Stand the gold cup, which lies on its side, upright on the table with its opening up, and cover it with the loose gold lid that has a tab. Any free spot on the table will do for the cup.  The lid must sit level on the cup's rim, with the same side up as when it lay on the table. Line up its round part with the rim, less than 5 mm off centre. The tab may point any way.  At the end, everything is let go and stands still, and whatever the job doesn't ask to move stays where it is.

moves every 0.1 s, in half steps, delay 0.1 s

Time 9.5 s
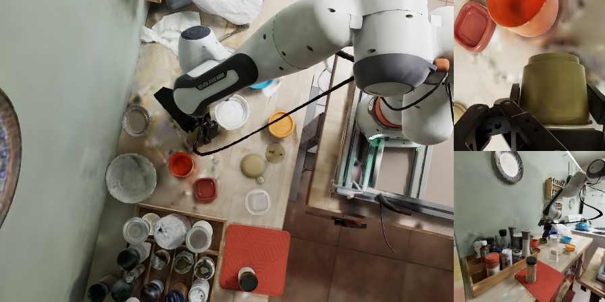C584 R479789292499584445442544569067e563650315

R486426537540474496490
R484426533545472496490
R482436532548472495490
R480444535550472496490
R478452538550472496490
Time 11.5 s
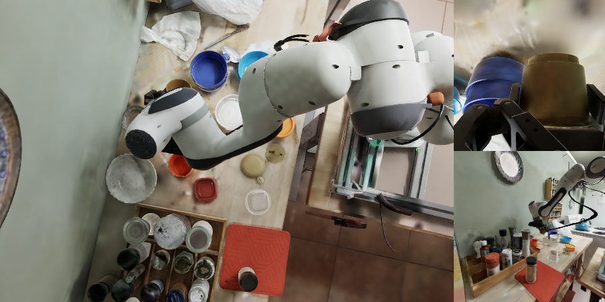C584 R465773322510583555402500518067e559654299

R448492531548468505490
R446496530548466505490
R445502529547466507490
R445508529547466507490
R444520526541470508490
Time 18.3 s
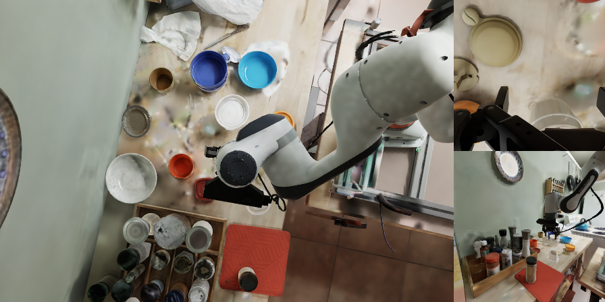C584 R504773277499599517402495519088e591636302

R571530473476502495500
R559524476481502496500
R551520480485500497500
R544516480487498498500
R538512485490498497500
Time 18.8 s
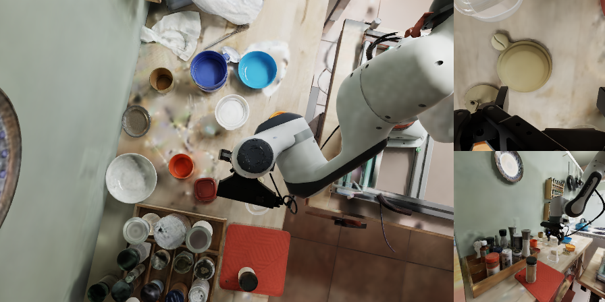C584 R512780272499600505403498524088e592636302

R533510489492496497500
R529510491494496495500
R529512491496496495500
R527516490496496495500
R528518488496496495500
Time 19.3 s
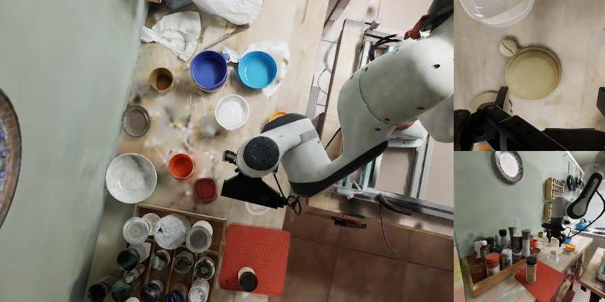C584 R514783271498600502403498524088e592636302

R527514490496496495500
R523508492496498495500
R522502494496498495500
R521498495496498495500
R521498495498496496500
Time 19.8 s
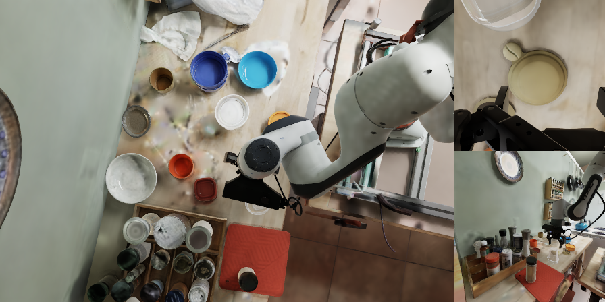C584 R515785270498600502403498524088e591636301

R521498495498496496500
R518498496
R513496499
R509494501
R505492504
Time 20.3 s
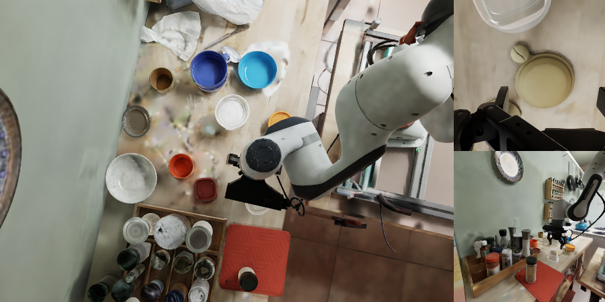C584 R517786269500600501403500523088e591636301

R505492504
R503492502
R503494502
R503498502
hold
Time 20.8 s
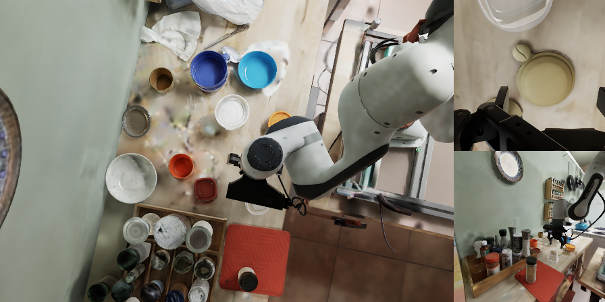C584 R518785269500600500403500523088e592636301

hold
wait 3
R498520503
R499534504
R498538503
R494544501
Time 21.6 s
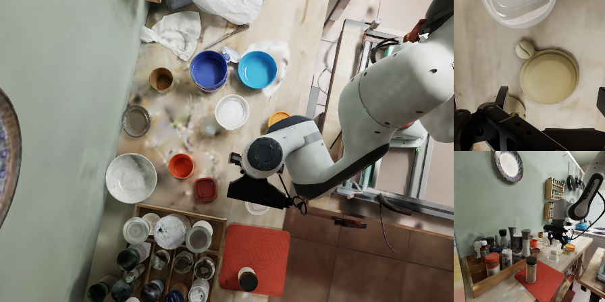C584 R519786270501600501403501523088e591636301

R490546497
R488546496
R488542496
R488534496
R485530497
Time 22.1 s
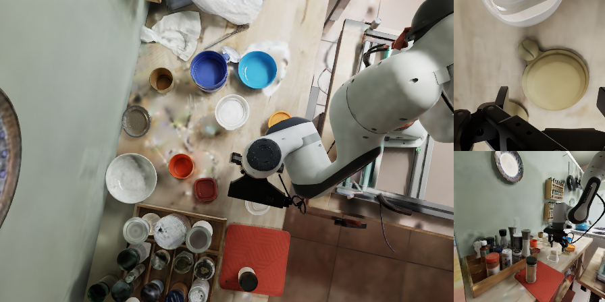C584 R520791271502600502403502523088e587637299

R484530496
R484532496
R485532494
R485526494
R485522494
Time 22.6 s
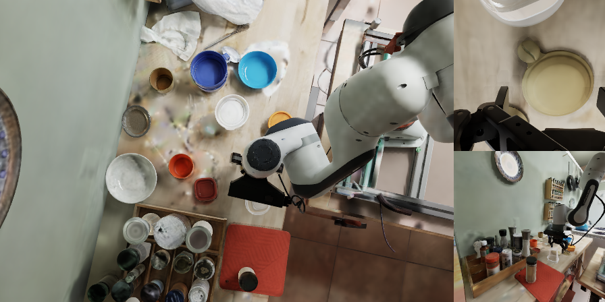C584 R520794271502600502403502523088e585639298

R483516493
R482514494
R482514494
R482514494
R486512495
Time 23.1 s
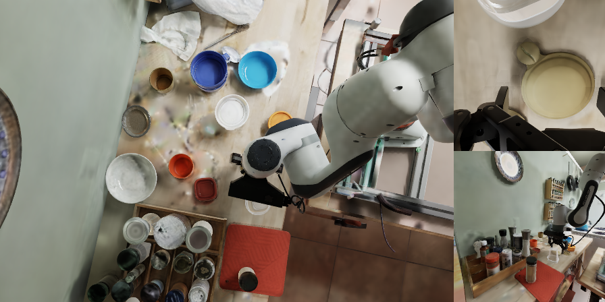C584 R519795271501600501403501523088e583639297

R491510496
R494506498
hold
hold
hold
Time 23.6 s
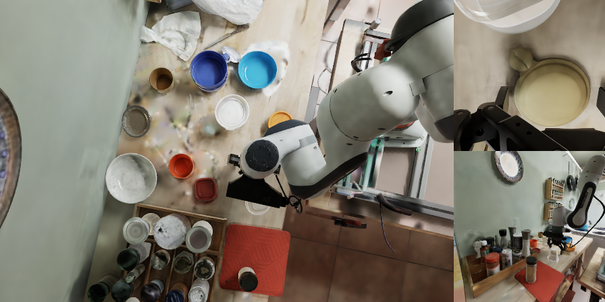C584 R518797270500600501403500523088e581640296

R503496500
R503496500
R503496500
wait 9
R503500502
R504500501
R504500501500500500474
R503500500500500500474
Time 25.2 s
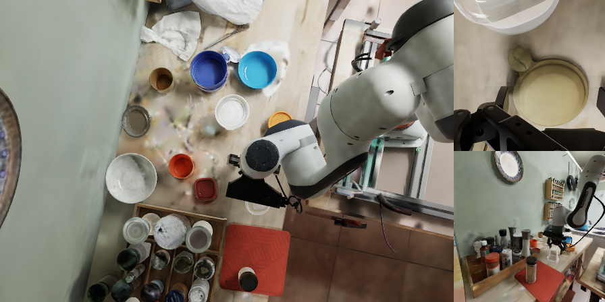C584 R518797270500600501403500523086e581640296

R502500501500500500477
R500500500500500500487
R500500500500500500487
R500500500500500500487
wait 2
R499482502
R497462500
R491426506
R485396514
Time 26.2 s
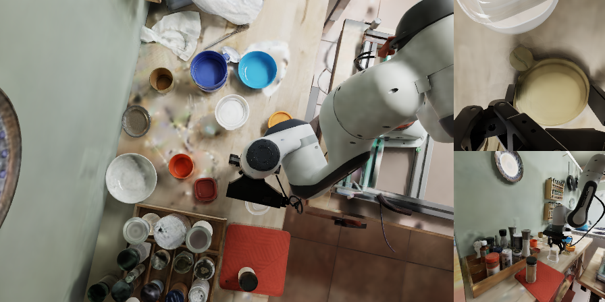C584 R517795270500600500403500523074e584639298

R465376529
R445366542
R424380561
R409396575
R407428578
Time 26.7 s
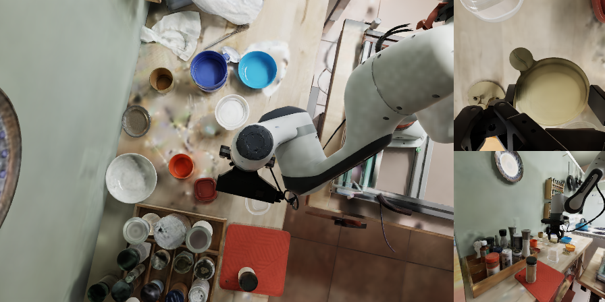C584 R510773274499600499403499523074e597635305

R411454576
R415472570504498495490
R417486568504498495490
R414494568504498495490
R411500569505498494490
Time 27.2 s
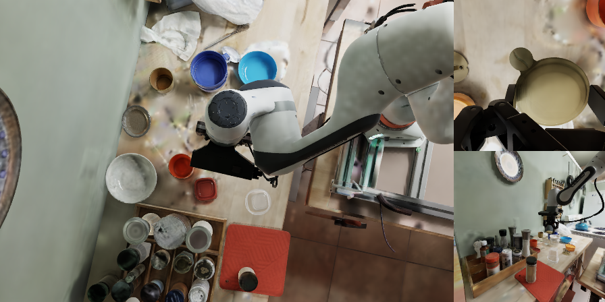C584 R496762287497600499403498523074e597634307

R410504571503500492490
R410508571502500494490
R410510573502500494490
R412514575502498494490
R412516577502498494490
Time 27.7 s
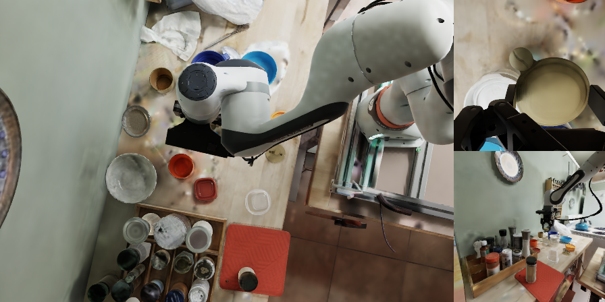C584 R482760300497600499403498523074e588637307

R412518577502498494490
R414520578502500494490
R416522580502500494490
R418524576502500494490
R418526579505498494490
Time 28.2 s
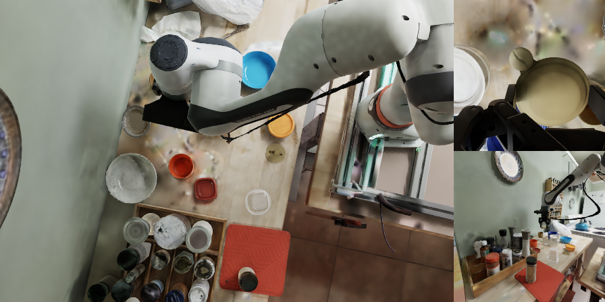C584 R470761313497600499403498523074e577641308

R423526576505498494490
R432526567502498494490
R441526558502500494490
R449524550
R456522544
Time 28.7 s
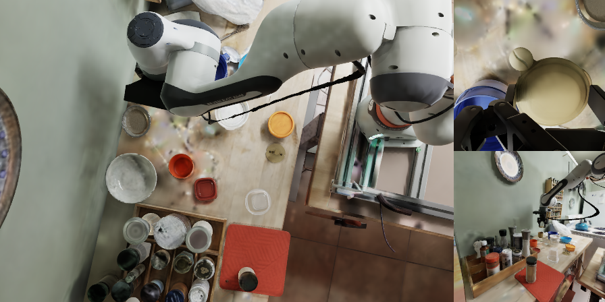C584 R459762324498600499403498523074e568646309

R461520536
R469520529
R474518526
R477518525
R477518528
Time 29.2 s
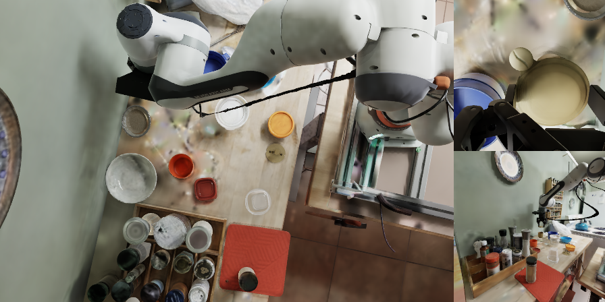C584 R455763328498600500403498523074e564649310

R479520529
R478520531
R481520526
R486518519
R487518515
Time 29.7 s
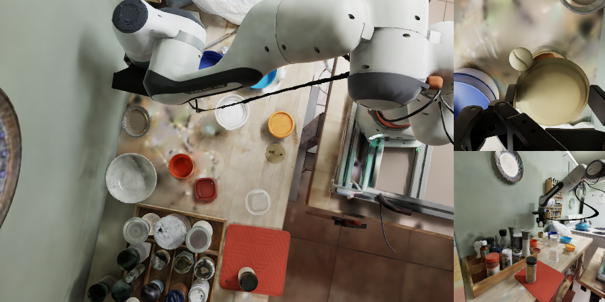C584 R453763331498600500403498523074e562650310

R491516513
R491516513
R492516511
R492516511
R493512507
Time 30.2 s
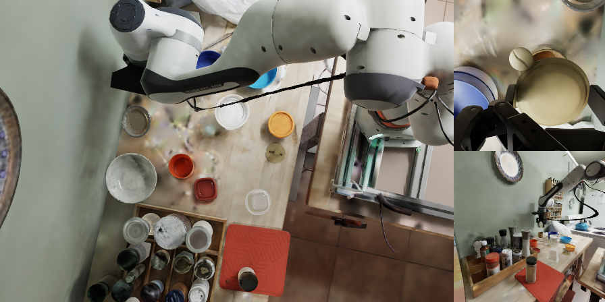C584 R452764332499600500403499523074e561651311

R495506504
hold
hold
R503496500
R504496498
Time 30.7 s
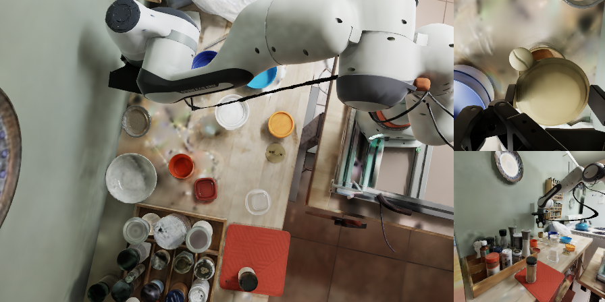C584 R451766333500600500403500523074e559653310

R504498498
R504498498
R504498498
R506498499
R506498499
R506498499
R506498499
R506498499
R506498499
R504498498
R504498498
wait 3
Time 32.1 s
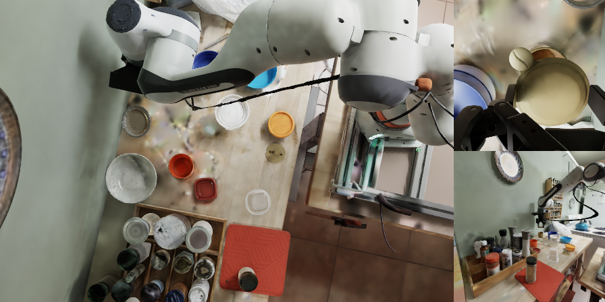C584 R451765333501600500403500523074e559653310

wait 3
R497526500
R497548500
R496548502
R489556502
R483558503
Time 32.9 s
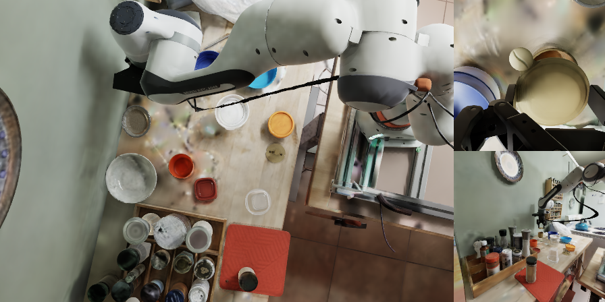C584 R453769332502600500403502523074e559653310

R482556502
R482548502
R480542500
R480536500
R480534500
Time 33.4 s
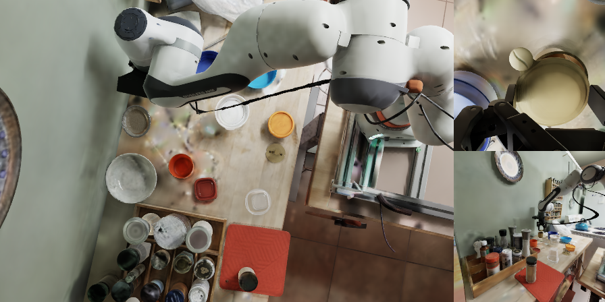C584 R454776333502600500403502524074e556655310

R480534500
R481530499
R481526499
R483522500
R482518502
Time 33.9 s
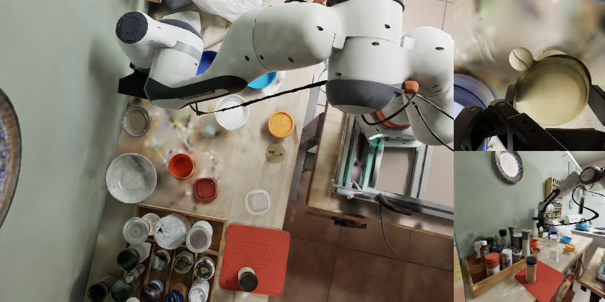C584 R454779333502600500403502524074e555657310

R482518502
R482518502
R482518502
R482520502
R482522502
R484522501
R489516502
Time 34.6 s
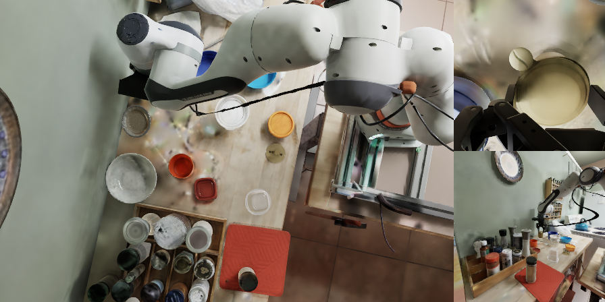C584 R453781332501600501403501523074e554657310

R489508502
R492506501
R492506501
R492506501
R492506501
R494506501
